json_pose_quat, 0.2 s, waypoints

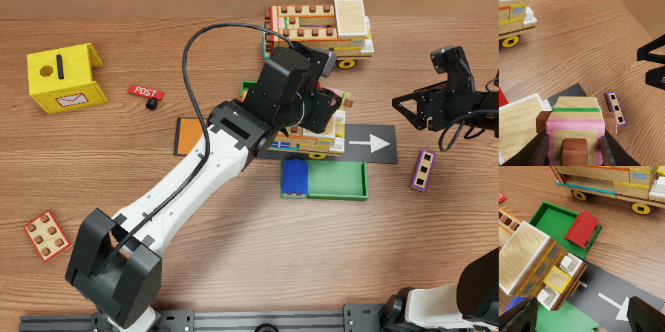R 385 -263 231, 53 54 -66, 44 -83 -33, 61. L 380 -114 246, 43 -73 -54, -59 -67 44, 31. Camera 18 44 908, 34 -2 -94, -3 -100 1
{"right": {"position": [0.385, -0.263, 0.231], "rotation": [0.243, -0.897, -0.156, -0.335], "gripper": 0.061}, "left": {"position": [0.380, -0.114, 0.246], "rotation": [0.342, 0.851, -0.214, 0.337], "gripper": 0.031}}

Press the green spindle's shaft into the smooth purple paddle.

{"right": {"position": [0.395, -0.253, 0.231], "rotation": [0.275, -0.911, -0.092, -0.293]}, "left": {"position": [0.390, -0.097, 0.244], "rotation": [0.386, 0.847, -0.163, 0.329], "gripper": 0.018}}
